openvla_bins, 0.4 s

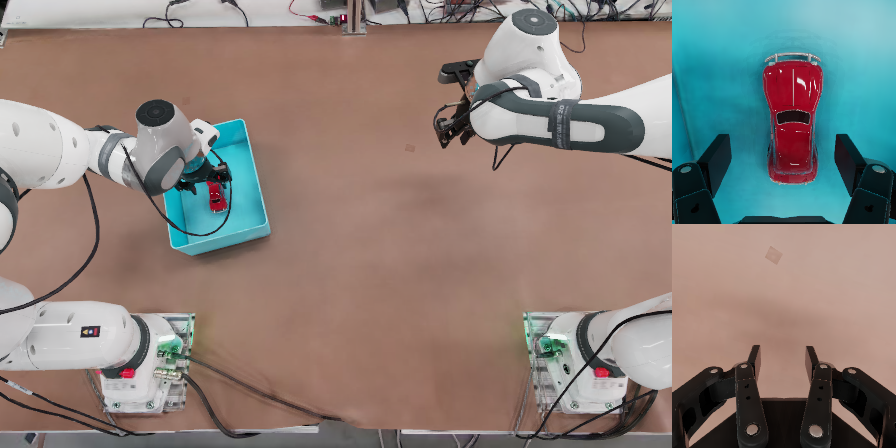R 278 -193 948, -8 35 93, 96 -21 16, 46. L -337 -95 1083, 0 33 95, 97 -22 7, 75. Camera 1036, -2 -33 -94

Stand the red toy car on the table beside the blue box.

128 128 128 128 128 128 130 128 131 137 128 128 128 218
